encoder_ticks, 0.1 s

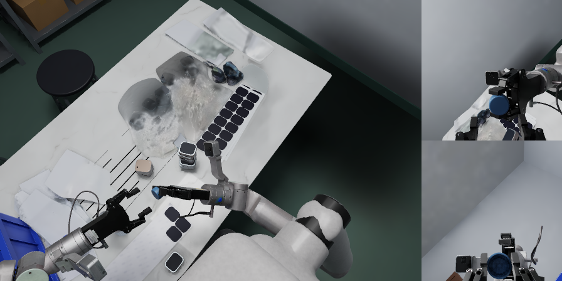R joints -26 8 -8 -124 75 24 43, 317 -52 374, 49 61 62, 69 16 -71, 29. L joints -67 60 68 -107 -50 -26 -52, 331 4 382, -16 -98 -10, -72 18 -67, 52. Camera 89 12 1103, 29 -31 -91, -72 -69 0
1754,2134,1959,637,2906,2326,2535,29,1289,2727,2816,833,1484,1757,1462,52

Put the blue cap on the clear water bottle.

1754,2134,1960,637,2906,2326,2535,0,1289,2703,2820,819,1504,1780,1489,51
